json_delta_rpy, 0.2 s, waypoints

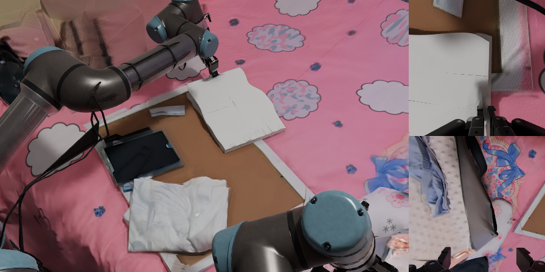R 377 -370 429, 48 -1 -88, -1 100 -1, 88. L 909 412 52, 16 -28 -95, 37 90 -20, 9. Camera -119 -480 1206, 50 46 -73, 67 -74 0

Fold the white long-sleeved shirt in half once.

{"left": {"position": {"x": -0.4, "y": 0.8, "z": -7.3}, "rotation": {"roll": -0.1, "pitch": 0.0, "yaw": 0.0}, "grip": 0.00}}
